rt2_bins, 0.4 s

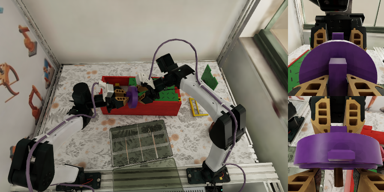R 305 16 255, -13 85 -50, 99 15 -1, 39. L 298 69 259, 15 -99 -1, -99 -15 2, 18. Camera -102 16 879, 54 -3 -84, -5 -100 1

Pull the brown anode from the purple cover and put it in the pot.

0 128 128 128 128 128 128 146 128 128 128 128 128 128 255
